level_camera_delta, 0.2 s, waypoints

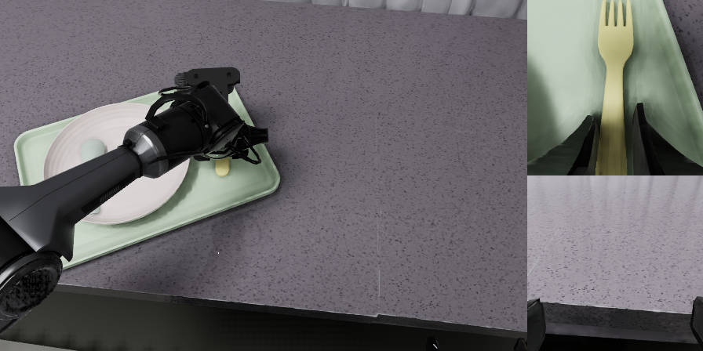R 256 600 129, 2 31 95, 100 2 -3, 100. L -65 627 449, -2 89 46, 100 -1 6, 29. Camera 645, 0 85 53, 100 0 0

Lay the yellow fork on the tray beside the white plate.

R500500500 L501498500501501500500
